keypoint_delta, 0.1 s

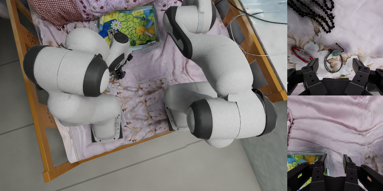R 193 940 474, 0 100 0, 10 0 -99, 34. L -175 1151 312, -24 94 -24, 73 1 -68, 70. Camera 1214, 0 99 16, 100 0 0

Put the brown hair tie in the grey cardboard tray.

R500500500500500496500500504 L500503501506498495499501500
